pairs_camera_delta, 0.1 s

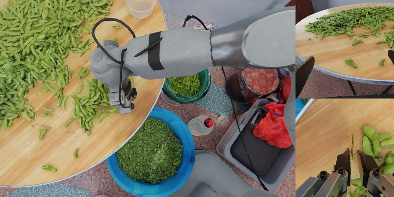R -83 19 755, 1 32 95, -98 17 -5, 14. L -308 344 547, -51 -73 46, 85 -51 12, 100. Camera 1517, 1 -22 -97

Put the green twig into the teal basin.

R: position x=+1 y=+6 z=+11 rotation rx=-0.1 ry=+0.1 rz=-0.1 grip=+1 | L: grip=+1
